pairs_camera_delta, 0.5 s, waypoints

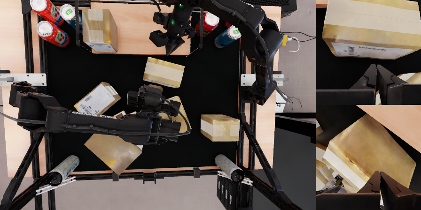R 37 -199 632, -25 56 79, 75 -40 52, 0. L 0 -47 628, 21 -61 76, 97 23 -8, 0. Camera 751, 7 8 -99

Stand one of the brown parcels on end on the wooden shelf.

R: position x=-3 y=-5 z=+40 rotation rx=+2.3 ry=-3.0 rz=-2.7 | L: position x=-1 y=-12 z=+50 rotation rx=-1.3 ry=+1.8 rz=-4.9
